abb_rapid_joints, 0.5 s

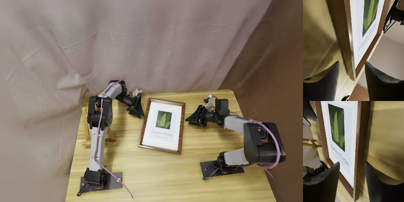R joints -5 84 27 2 -48 33, 261 -194 53, 45 70 -55, -15 -55 -82, 41. L joints -15 145 113 -78 57 19, 338 81 39, -39 -76 -51, -16 -49 86, 42. Camera -93 43 917, 51 -3 -86, -11 -99 -3
T_ROB_R: MoveAbsJ [-5.3,83.5,26.7,1.7,-47.5,33.5], vmax, fine, tool0;
T_ROB_R: g_MoveTo 41.3;
T_ROB_L: MoveAbsJ [-14.6,145.3,113.4,-78.1,57.0,19.1], vmax, fine, tool0;
T_ROB_L: g_MoveTo 41.7;

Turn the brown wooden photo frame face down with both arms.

T_ROB_R: MoveAbsJ [-2.5,90.5,23.3,11.7,-45.4,36.7], vmax, fine, tool0;
T_ROB_R: g_MoveTo 42.2;
T_ROB_L: MoveAbsJ [-15.5,144.6,107.3,-72.2,57.6,16.7], vmax, fine, tool0;
T_ROB_L: g_MoveTo 41.9;
